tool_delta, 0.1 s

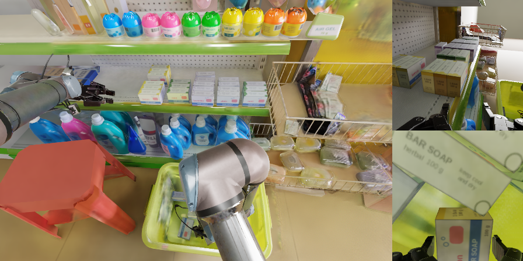R 16 1070 200, 12 96 -25, 91 0 43, 80. L -389 480 612, 90 41 14, 15 0 -99, 48. Camera 1093, -4 76 65, 100 5 0

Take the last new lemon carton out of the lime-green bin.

R500500500500500500501 L500502498500500499499
